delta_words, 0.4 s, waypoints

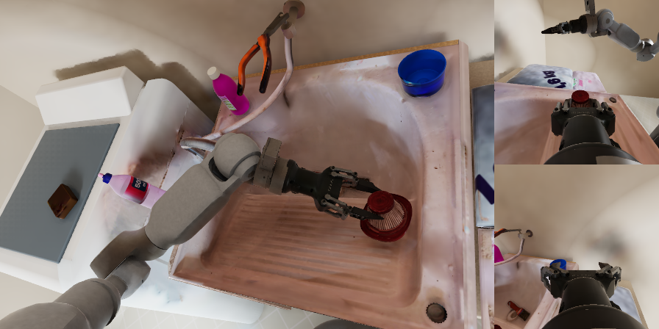R 220 502 347, -4 29 95, 100 4 3, 102. L -49 636 244, 84 43 -34, -30 -16 -94, 50. Camera 703, -41 77 49, 88 47 0

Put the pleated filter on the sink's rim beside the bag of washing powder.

L right 80 up 15 near 32 tipaway 8 cw 2 tipright 4 close 40
